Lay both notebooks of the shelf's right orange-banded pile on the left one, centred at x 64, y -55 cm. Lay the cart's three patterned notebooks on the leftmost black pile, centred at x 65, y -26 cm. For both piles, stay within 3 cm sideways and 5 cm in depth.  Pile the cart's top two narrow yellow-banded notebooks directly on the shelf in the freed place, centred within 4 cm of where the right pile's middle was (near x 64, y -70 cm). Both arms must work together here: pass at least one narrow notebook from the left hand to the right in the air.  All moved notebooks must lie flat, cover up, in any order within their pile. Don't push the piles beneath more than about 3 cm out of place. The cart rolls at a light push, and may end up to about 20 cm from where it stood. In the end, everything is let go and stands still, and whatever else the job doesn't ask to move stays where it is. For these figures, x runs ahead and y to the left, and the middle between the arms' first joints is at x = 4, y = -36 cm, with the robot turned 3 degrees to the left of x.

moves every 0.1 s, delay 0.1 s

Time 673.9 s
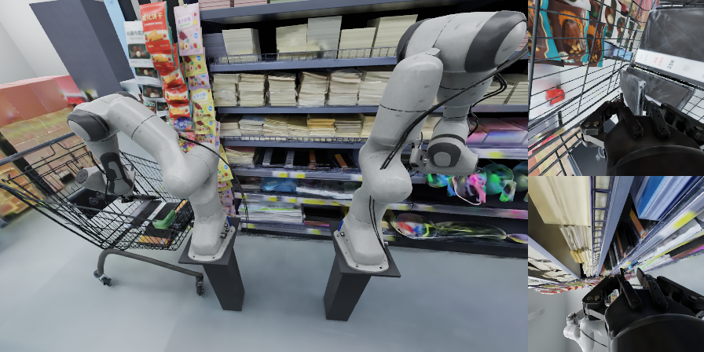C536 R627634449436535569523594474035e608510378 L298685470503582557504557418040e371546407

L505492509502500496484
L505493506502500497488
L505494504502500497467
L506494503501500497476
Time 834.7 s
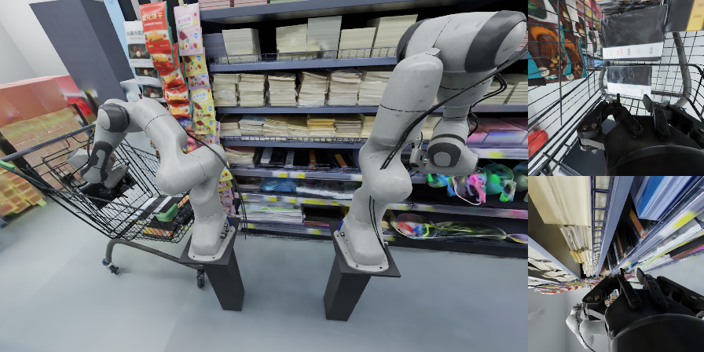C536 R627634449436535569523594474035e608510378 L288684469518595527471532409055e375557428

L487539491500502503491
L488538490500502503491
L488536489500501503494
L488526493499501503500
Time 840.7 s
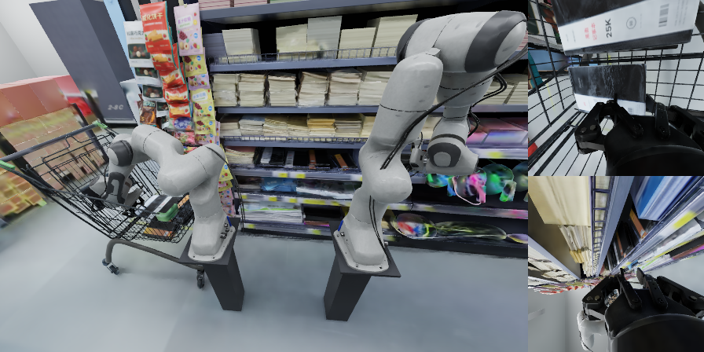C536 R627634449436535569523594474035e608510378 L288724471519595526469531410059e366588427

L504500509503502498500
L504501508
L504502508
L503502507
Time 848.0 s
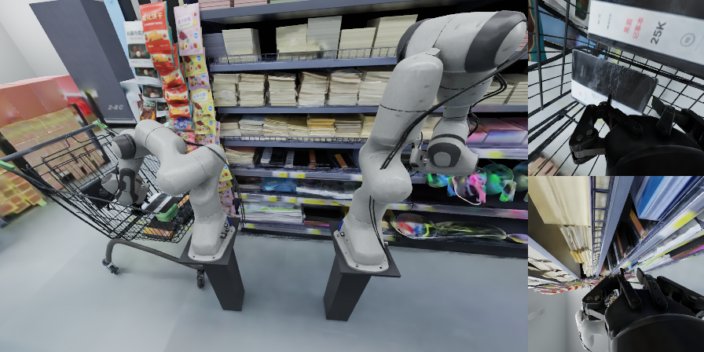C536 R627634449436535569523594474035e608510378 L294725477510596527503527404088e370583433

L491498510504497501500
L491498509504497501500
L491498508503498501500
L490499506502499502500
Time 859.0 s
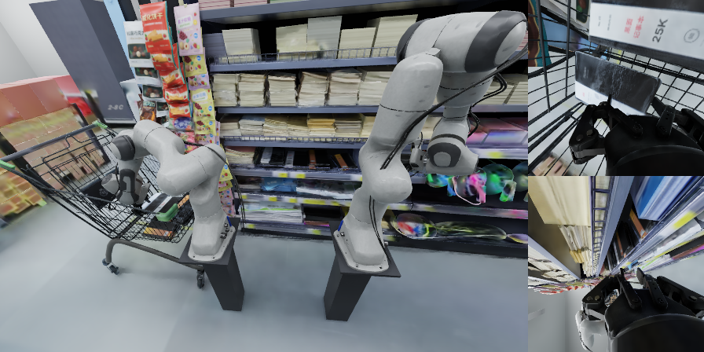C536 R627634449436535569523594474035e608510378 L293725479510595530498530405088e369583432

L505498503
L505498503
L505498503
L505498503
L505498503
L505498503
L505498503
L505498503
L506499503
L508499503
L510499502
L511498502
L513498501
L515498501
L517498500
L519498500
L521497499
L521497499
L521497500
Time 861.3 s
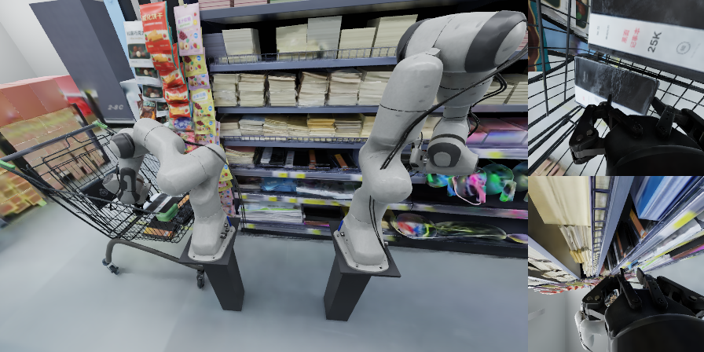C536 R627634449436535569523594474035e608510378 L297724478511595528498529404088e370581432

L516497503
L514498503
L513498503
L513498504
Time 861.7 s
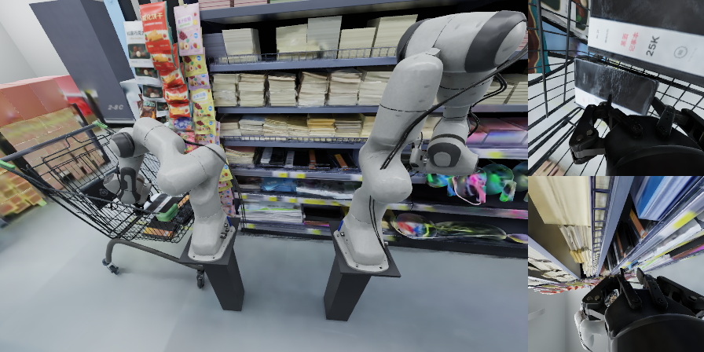C536 R627634449436535569523594474035e608510378 L298724478511595528499528404088e370580432

L512498504503500501500
L512498504503500501500
L512498504503500501500
L512498504503500501500
L512498504503500501500
L512498504503500501500
L512498504503500501500
L512498504503500501500
L512498504503500501500
L512497504503500501500
L512496505503500501500
L512493506503500501500
L512490506503500501500
L511486507503500501500
L511482508503500501500
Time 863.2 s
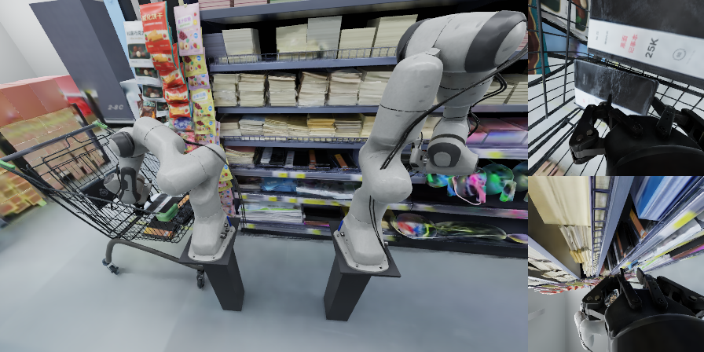C536 R627634449436535569523594474035e608510378 L299724477512595528499528404088e370579432

L509478510503500501500
L508474511503500501500
L507470513504500502500
L508469514503500502500
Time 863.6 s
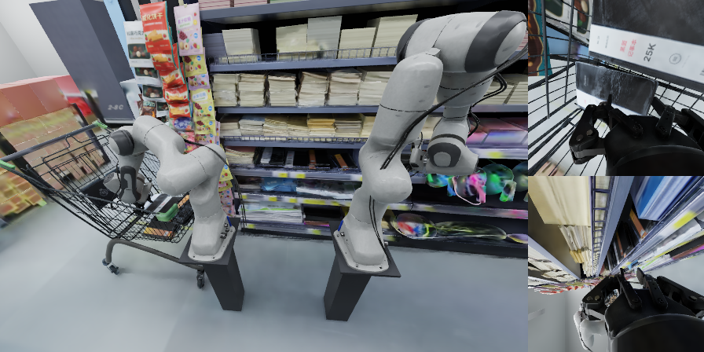C536 R627634449436535569523594474035e608510378 L299721477512595528499528404088e370576432

L509468514503501501500
L511468515503501501500
L513469515503501501500
L515469516503500501500
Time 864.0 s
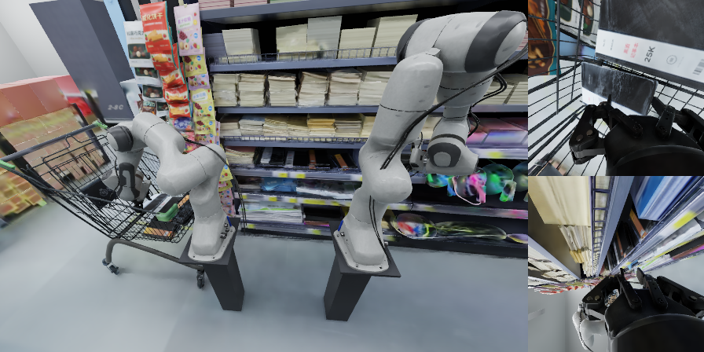C536 R627634449436535569523594474035e608510378 L299716478511595528499528404088e371572432

L517470516
L519470516
L520471516
L521472517
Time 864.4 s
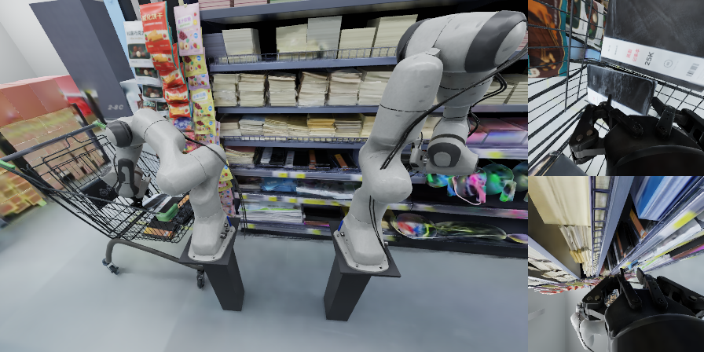C536 R627634449436535569523594474035e608510378 L301711478511595528498528404088e373567432

L521474517
L521475517
L521478517
L521479518
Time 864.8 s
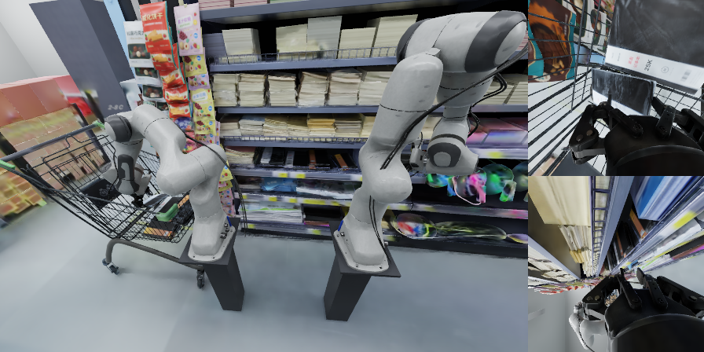C536 R627634449436535569523594474035e608510378 L304707478511595528498528404088e375562432

L520482517503500501500
L520485517503500501500
L519490516503500501500
L517494515503499501500
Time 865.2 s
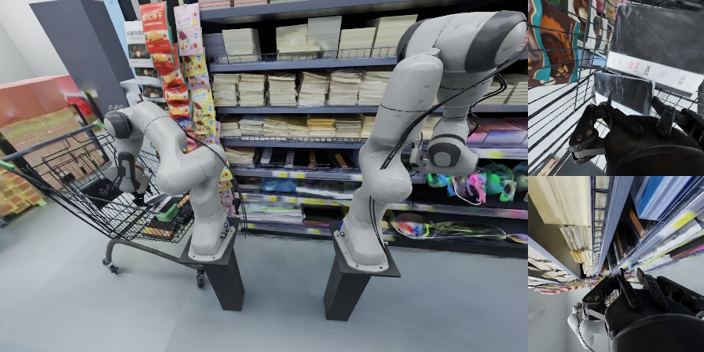C536 R627634449436535569523594474035e608510378 L306705478512595527498528404088e376560432

L515498515504499501500
L512500516504499502500
L510501517504499502500
L509503517504499502500
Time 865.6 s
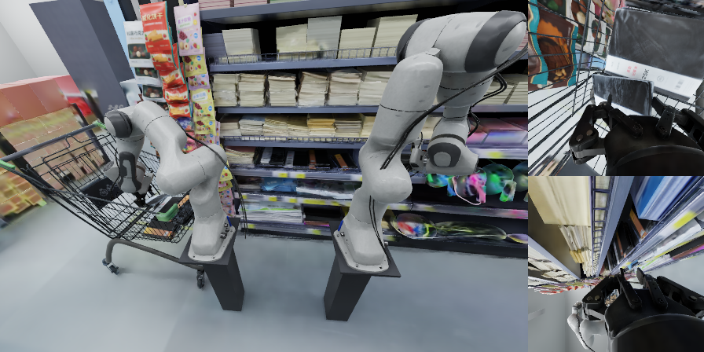C536 R627634449436535569523594474035e608510378 L308706478512596527498527404088e376560433

L510506517504499502500
L511509517504499502500
L511512518505500501500
L512514518505500501500
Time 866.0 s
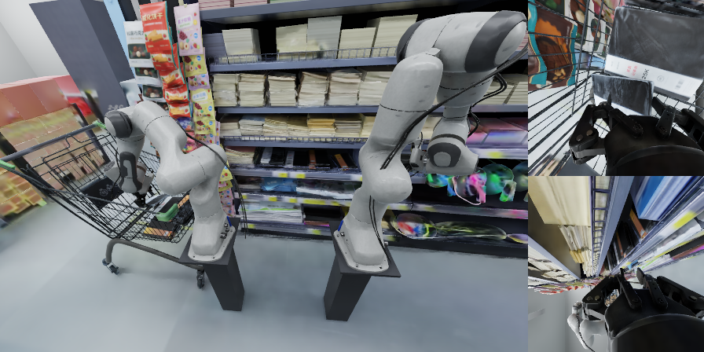C536 R627634449436535569523594474035e608510378 L308707477511596526498527404088e376560433

L512516518505500501500
L512517519505500501500
L511514521505500501500
L511513522506500501500
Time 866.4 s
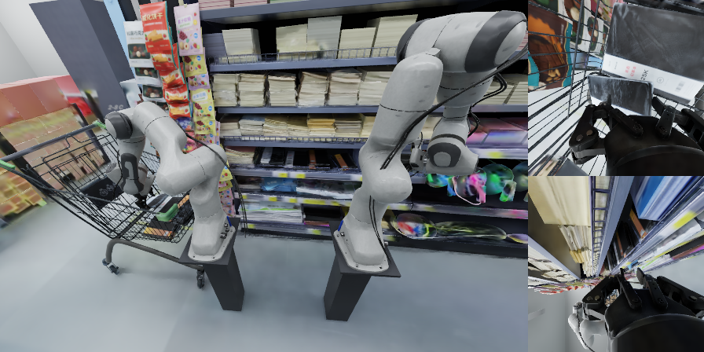C536 R627634449436535569523594474035e608510378 L309710476511596525499526403088e376561433

L509512523506501501500
L508509524506501501500
L507507524506501501500
L507506524506501501500
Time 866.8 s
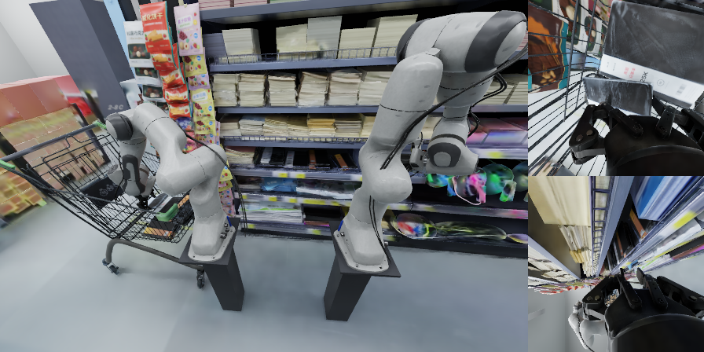C536 R627634449436535569523594474035e608510378 L310712476511596525499525403088e376562433

L507506524506501501500
L507506524506501501500
L507506524506501501500
L507506524506501501500
L507506524506501501500
L507506524506501501500
L507506524506501501500
L507506524506501501500
L507506524506501501500
L507506524506501501500
L507506524506501501500
L500500500500500500500
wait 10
L500500502501501501500
L499500504502502501500
L497502505503501501500
L496503506504501501500
L495505506505501501500
L494508507507501501500
L495510507508501501500
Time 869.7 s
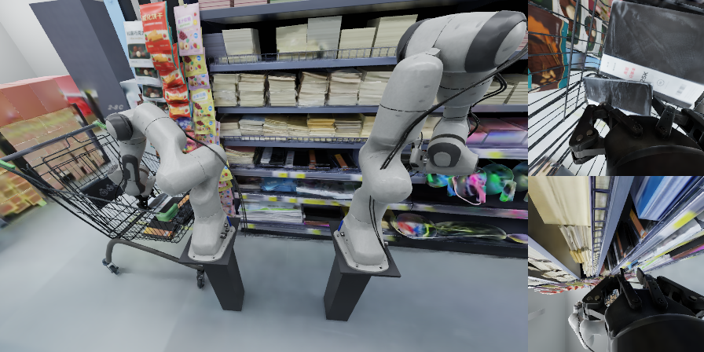C536 R627634449436535569523594474035e608510378 L309712476512596526500526403088e375563432

L495512507509501501500
L496514507510501502500
L496515508510501502500
L496516508510500502500
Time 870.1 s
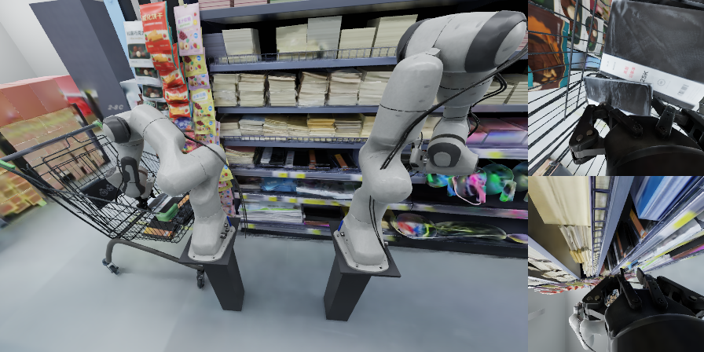C536 R627634449436535569523594474035e608510378 L310713476513594530500531405088e373563430

L495515508509500503500
L493512506509500503500
L494515507509501504500
L495517507508501504500
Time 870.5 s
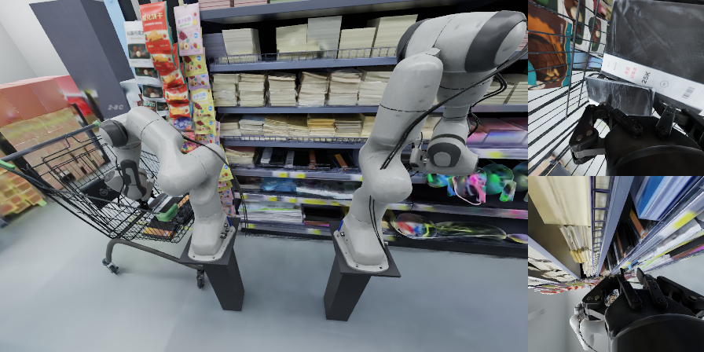C536 R627634449436535569523594474035e608510378 L309714477513592536501536407088e370565428

L498517507508500503500
L497514506506500503500
L494509504506500504500
L492504502505500504500
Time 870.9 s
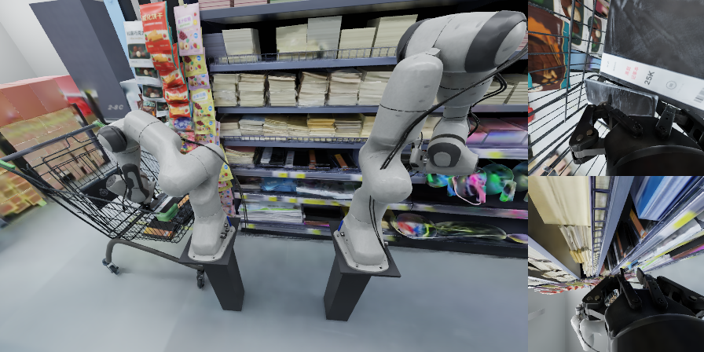C536 R627634449436535569523594474035e608510378 L311719478514591540501540408088e368568426

L492503502504500504500
L492503501503500504500
L492503501503500504500
L492503501503500504500
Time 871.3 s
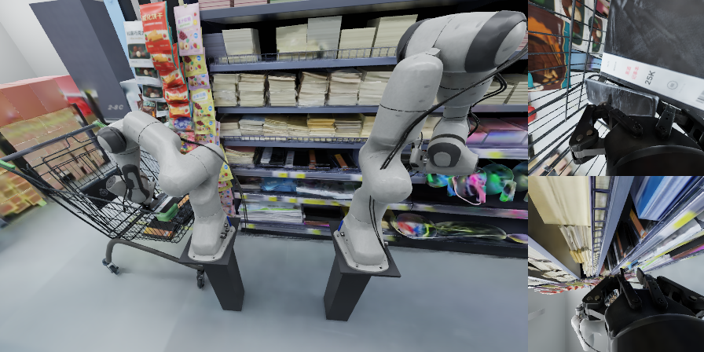C536 R627634449436535569523594474035e608510378 L310719478514590540501541409088e368569425

L492503501503500504500
L493503501502500504500
L493503501502500504500
L494503501502500504500
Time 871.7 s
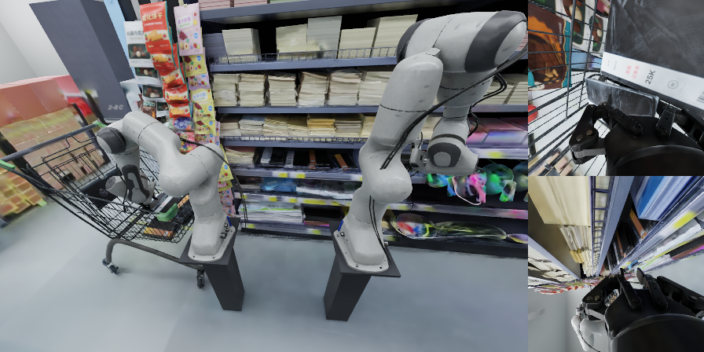C536 R627634449436535569523594474035e608510378 L310719479513590542502542409088e368569425

L496502501501501503500
L497500501
L497498500
L497497499
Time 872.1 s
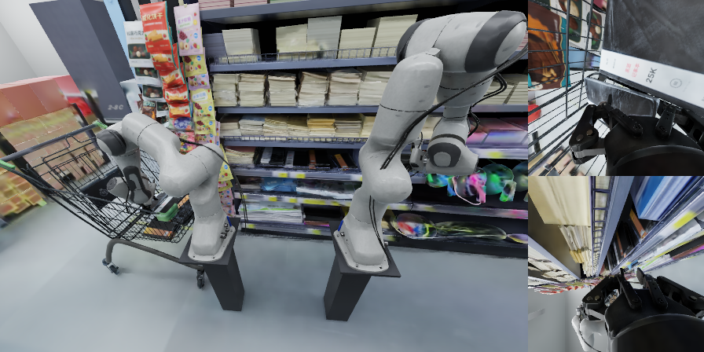C536 R627634449436535569523594474035e608510378 L309720479511590543500543410088e367570425

L498497499
L499497499
L499497499
L500498499
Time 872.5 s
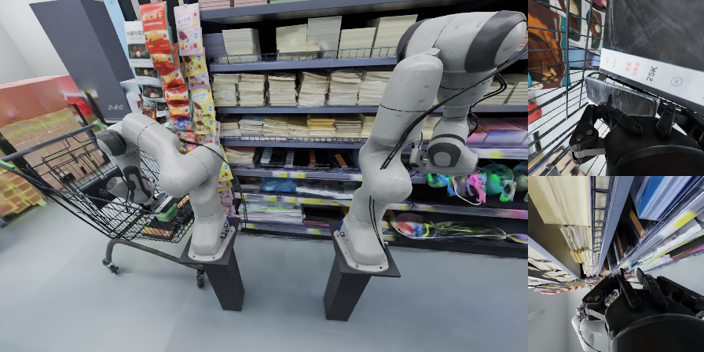C536 R627634449436535569523594474035e608510378 L308720479511590543500543410088e367570425

L500498499
L501498499
L501498498
L500498500
L500498503
L500494504
L500491505500501500500
L501486506501502500500
L503483507501503499500
L504479508502503499500
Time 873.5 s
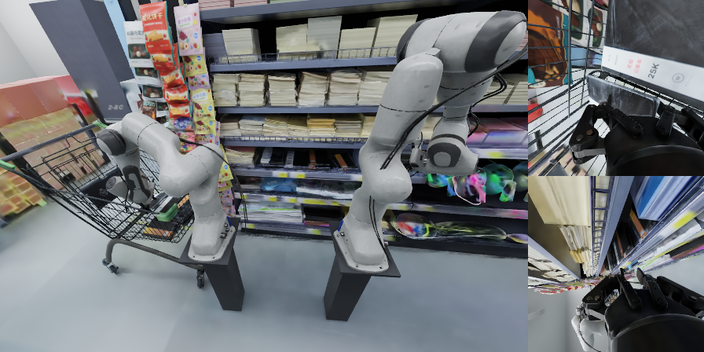C536 R627634449436535569523594474035e608510378 L306718480509590543499543410088e367569424

L507477509502504498500
L510475510502505497500
L512473511503505497500
L514473513503505496500
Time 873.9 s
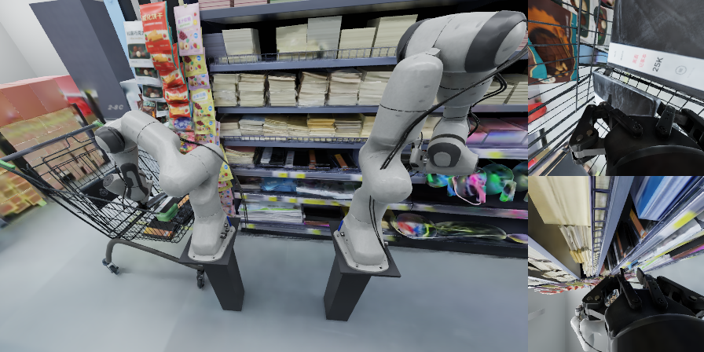C536 R627634449436535569523594474035e608510378 L304711482508589545497545411088e368566424

L515472514503505496500
L516474514504505495500
L516475512503505496500
L513477507503504496500
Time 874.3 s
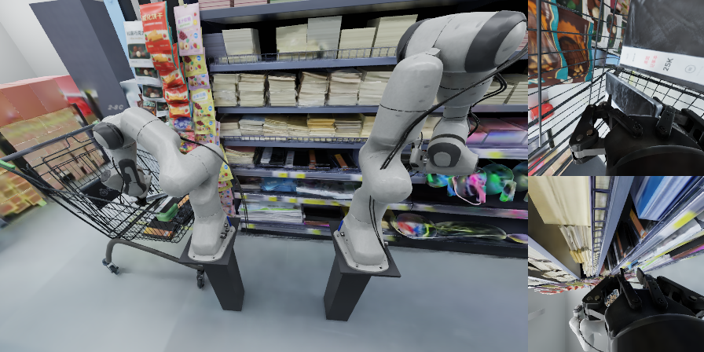C536 R627634449436535569523594474035e608510378 L305705487511587548495549413088e369562423

L511479503502503496500
L510479501503503496500
L510480499503502496500
L509481496503502496500
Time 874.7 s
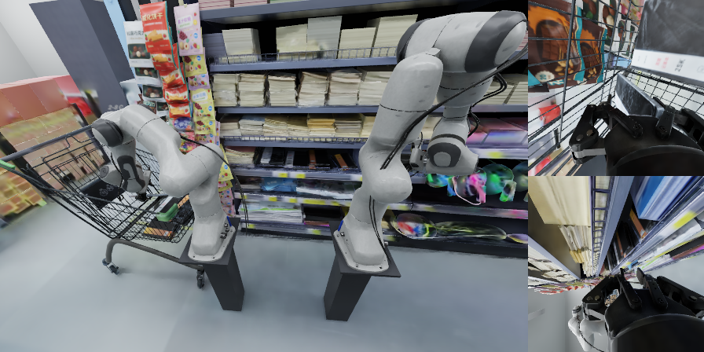C536 R627634449436535569523594474035e608510378 L305698492512585552494553415088e370559423

L508481493503502497500
L507483490503502497486
L507485489503502497486
L507487488503501497475
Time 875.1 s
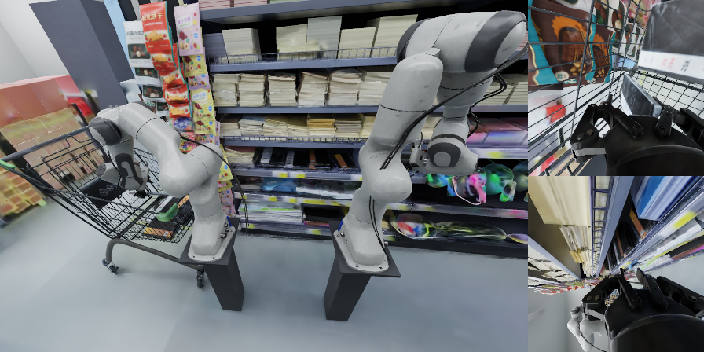C536 R627634449436535569523594474035e608510378 L305693493513582555493556417075e370557421

L507489488503501497485
L507492488503501497473
L508494488503501497480
L508496489502501497478
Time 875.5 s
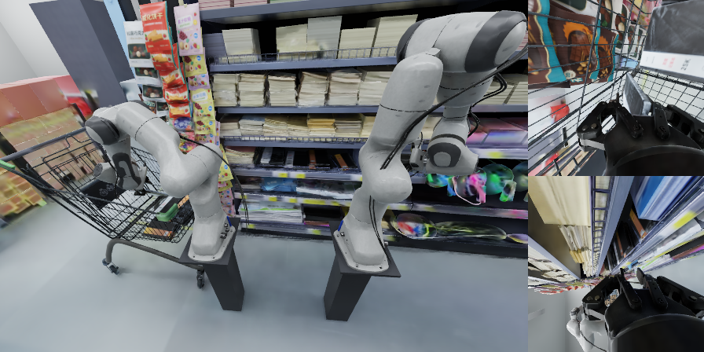C536 R627634449436535569523594474035e608510378 L305691493514581558494559419048e370555419

L508498489501501497487
L508499489500501498489
L508499490
L508499490
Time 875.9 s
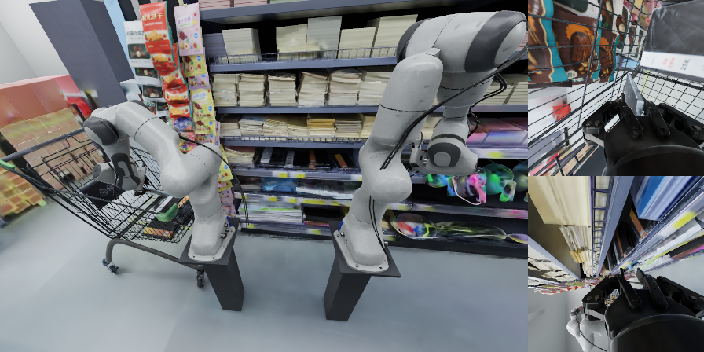C536 R627634449436535569523594474035e608510378 L305690492515580558493560420035e370555418

L507499491
L505499492
L503499495
L501500497
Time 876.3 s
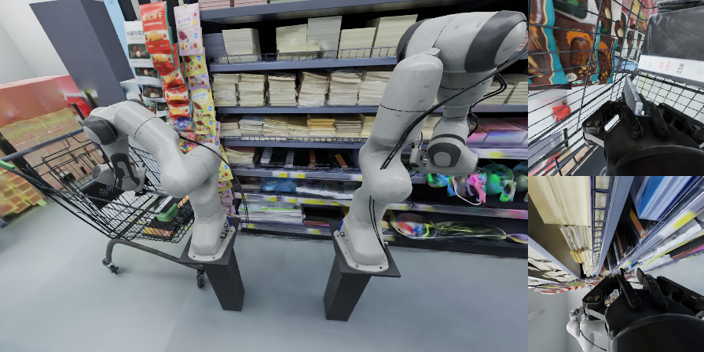C536 R627634449436535569523594474035e608510378 L307690490516580558494560420035e370554417

hold
hold
hold
hold
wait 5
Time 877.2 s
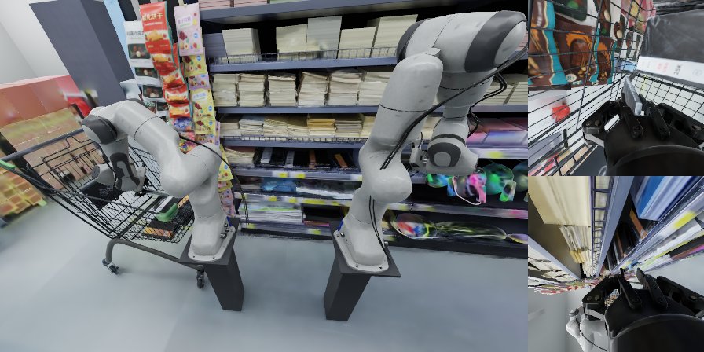C536 R627634449436535569523594474035e608510378 L307690490516580558494559420035e370554417

L499500502
L499500502
L499500502
hold
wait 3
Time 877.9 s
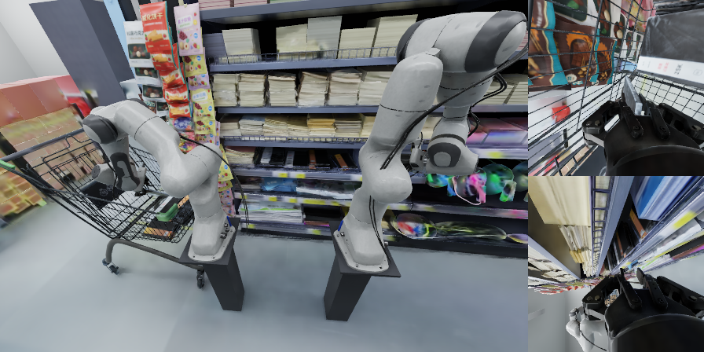C536 R627634449436535569523594474035e608510378 L307690490516580558494559420035e370554417

L498501500
L497501500501501500500
L494502500501503500500
L492503501501504499500
L490505501501505499500
L488508501500506500500
L487510501500507500500
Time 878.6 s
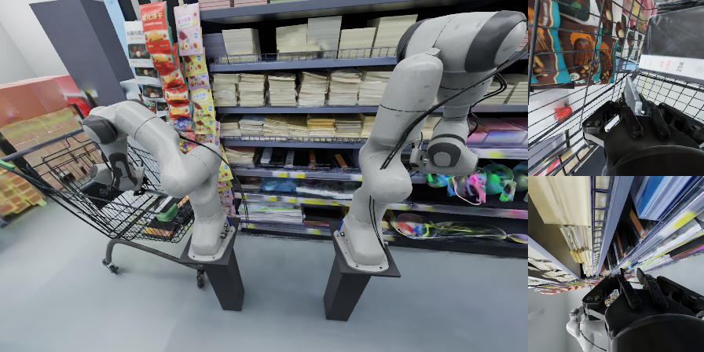C536 R627634449436535569523594474035e608510378 L305689491518579559492561421035e369555417

L487511502500507500500
L487511502499507500500
L487511502499506500500
L490511501499505499500
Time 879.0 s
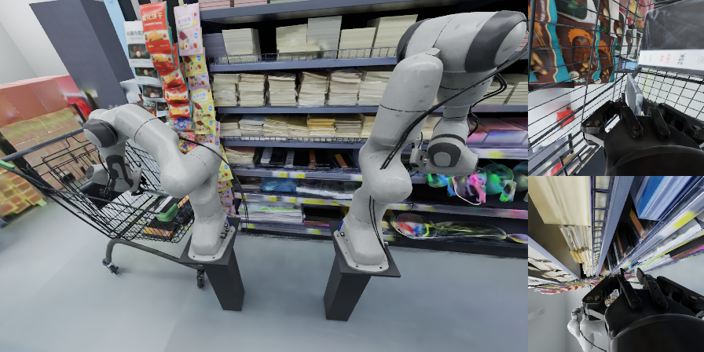C536 R627634449436535569523594474035e608510378 L302689492521578559487562422035e368558417

L491511501499505499495
L491511500499504499495
L491511500498504499500
L492510500498503499500
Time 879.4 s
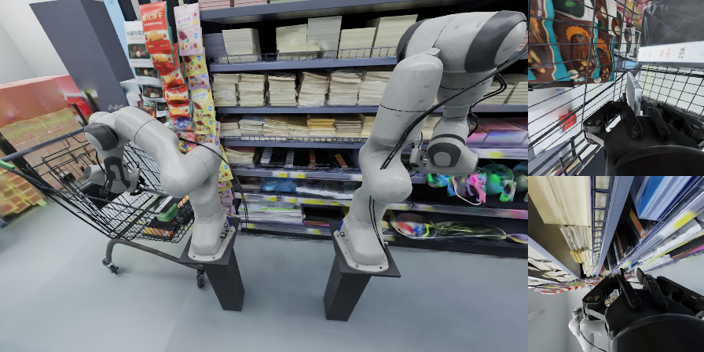C536 R627634449436535569523594474035e608510378 L299690493523578558484562424030e367561418

L495510500498502499500
L497509499
L498508498
L499508498498501498500
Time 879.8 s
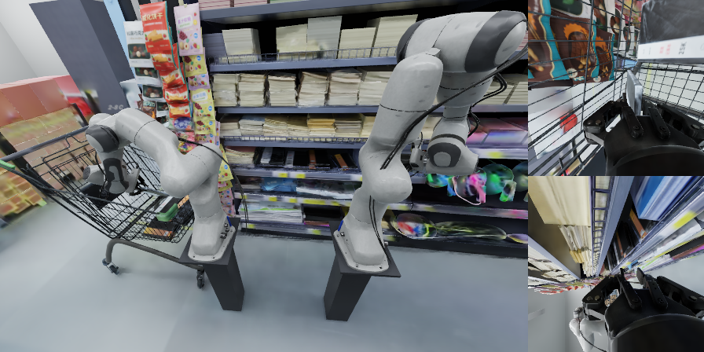C536 R627634449436535569523594474035e608510378 L298691493523578558483562424030e366563418

L499507498498501498500
L499507498
L499505499
L500503499
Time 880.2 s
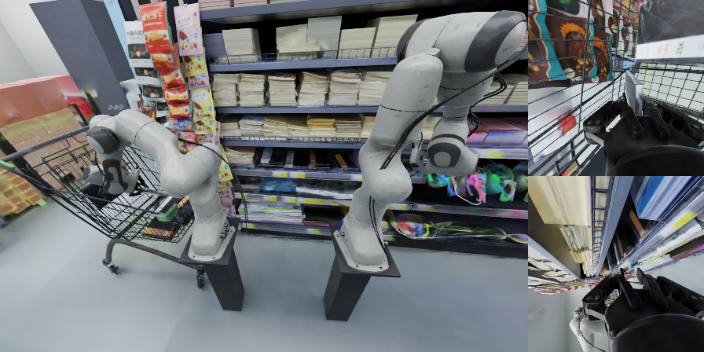C536 R627634449436535569523594474035e608510378 L298692493525579557483561423030e366564418

hold
hold
L500498499
L500498499
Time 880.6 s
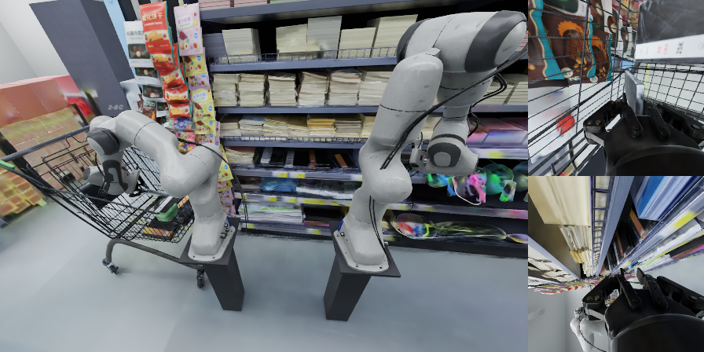C536 R627634449436535569523594474035e608510378 L298693492525579557483561423030e365565418

L500498499
L500498499
L500498499
L500498500
L501498500
L501498501
L501498501
L500497499500500500493
L500497498500500500493
L500497496500500500473
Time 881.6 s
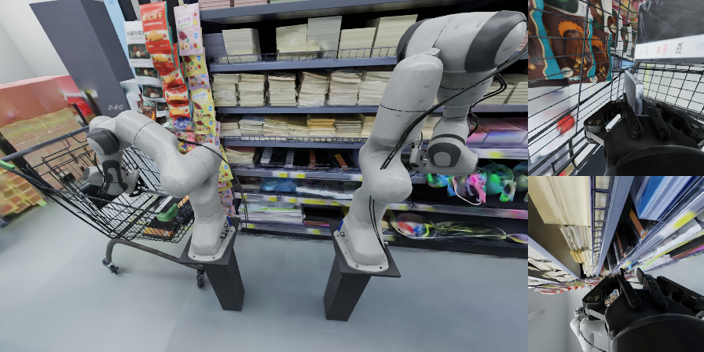C536 R627634449436535569523594474035e608510378 L298693492525579557483561423023e365565418

L500497496500500500478
L500497496500500500481
L501497497500500500486
L501497498500500500486
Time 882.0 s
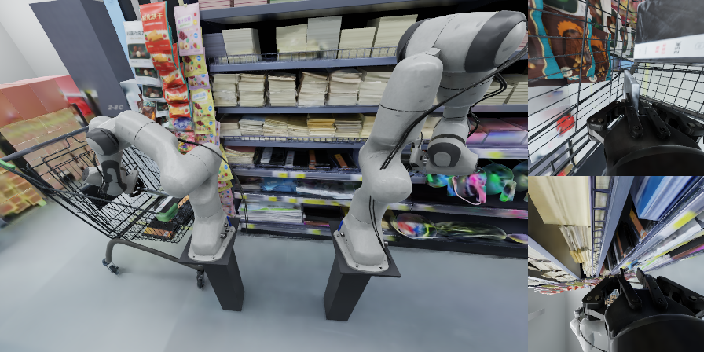C536 R627634449436535569523594474035e608510378 L297693491525579557483561423014e365565418

L501497498500500500486
L501497499
L502497499
L502497500
L502497500
L502498500
hold
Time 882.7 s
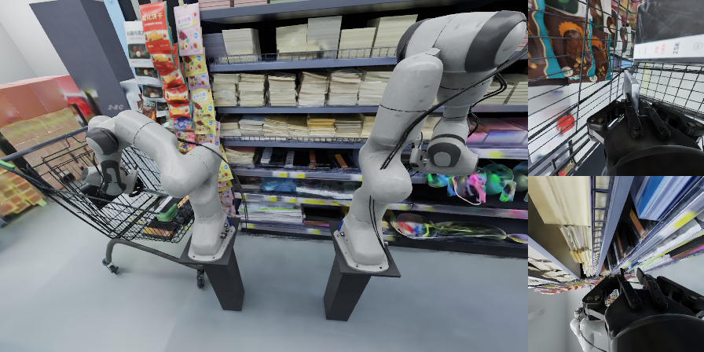C536 R627634449436535569523594474035e608510378 L298692491525579557483561423014e365564417

hold
hold
hold
hold
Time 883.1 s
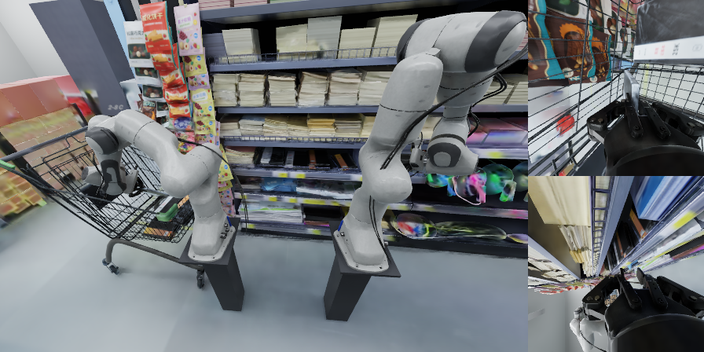C536 R627634449436535569523594474035e608510378 L298692491525579556483561422014e366563417

hold
L503488492
L506475483
L507454481
L507437481500500501490
L508435486498500502490
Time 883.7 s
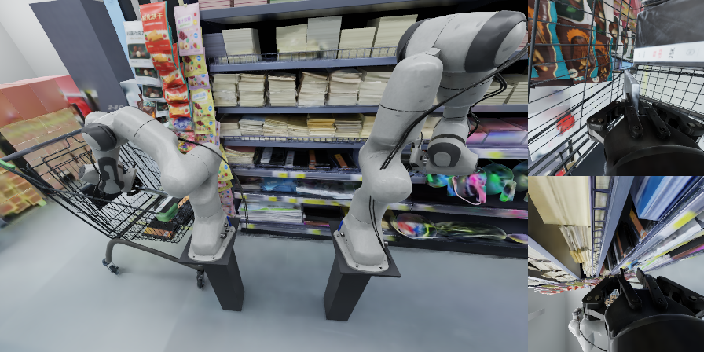C536 R627634449436535569523594474035e608510378 L298683487525578557484561423014e368556415

L509441490496500503490
L510450493495499503490
L510458495494498502490
L510462496493497503490
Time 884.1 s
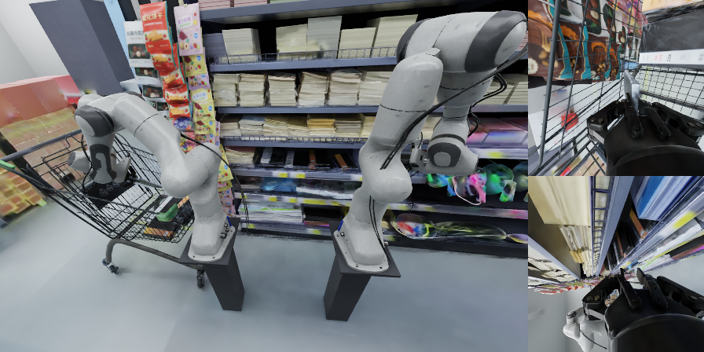C536 R627634449436535569523594474035e608510378 L299666486522580556482560422014e374544412

L508463496492497504490
L506462496492496505490
L504461496491495506490
L505449495489494507490
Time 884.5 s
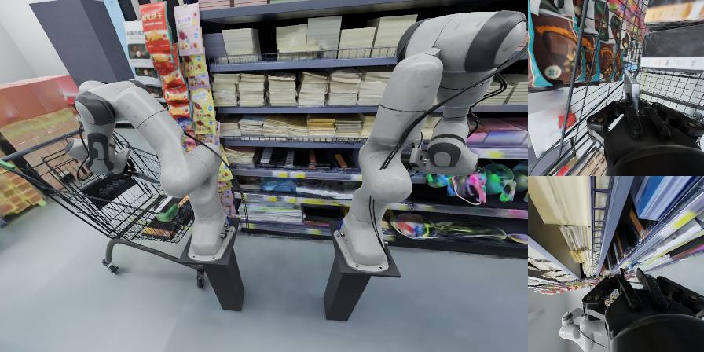C536 R627634449436535569523594474035e608510378 L303653486519584551482554418014e383533411

L508438495488493509490
L512428494487494509490
L516421493488494509490
L515432488491495507490
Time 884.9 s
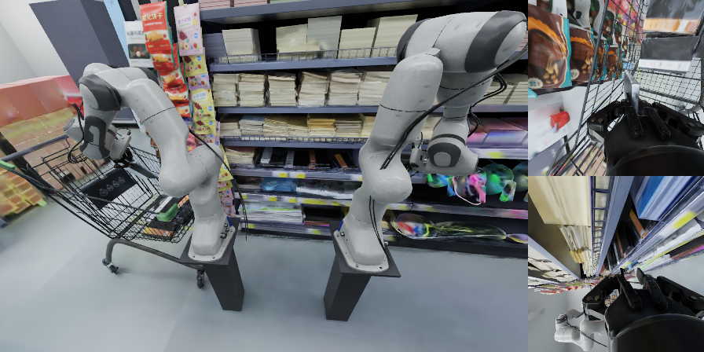C536 R627634449436535569523594474035e608510378 L306633485511591541482542411014e395523409

L514445483493495505490
L512458479495496503490
L510465478495497502490
L509467478496498502490
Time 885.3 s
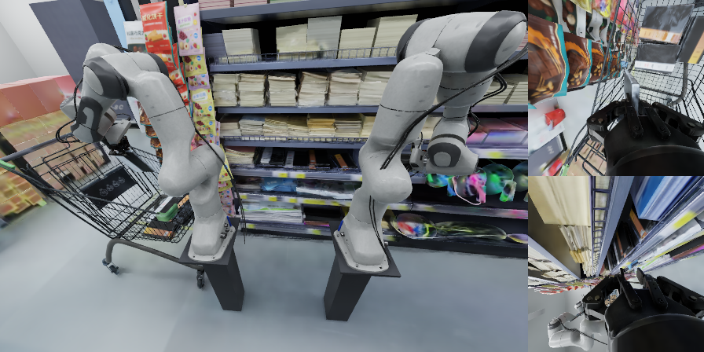C536 R627634449436535569523594474035e608510378 L310620480508593537483538409014e405516405

L509467478496498502490
L509465478497498502490
L509465477497498501490
L510465477497498501490
